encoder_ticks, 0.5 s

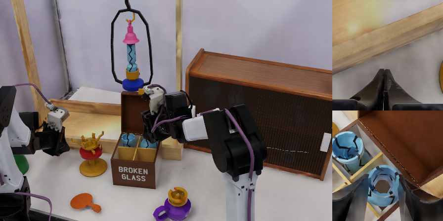R joints 39 103 65 13 -16 -10, 368 52 151, 49 77 -41, 85 -52 2, 33. L joints 21 88 20 36 30 18, 336 350 40, 86 -22 -47, -24 -97 0, 0. Camera -545 -301 884, 79 26 -55, 31 -95 0
2491,3220,2791,2191,1862,1935,33,2282,3050,2273,2456,2394,2252,0

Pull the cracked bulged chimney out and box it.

2495,3254,2777,2221,1864,1927,0,2282,3050,2273,2456,2394,2252,0
